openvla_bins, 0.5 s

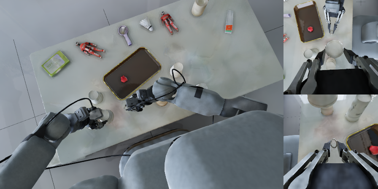R -80 70 1103, -57 29 77, -24 -95 19, 23. L -183 103 980, 37 -1 93, 48 86 -17, 55. Camera 1156, 0 -20 -98

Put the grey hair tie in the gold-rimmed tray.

129 128 130 128 128 128 51 128 128 128 128 128 128 133
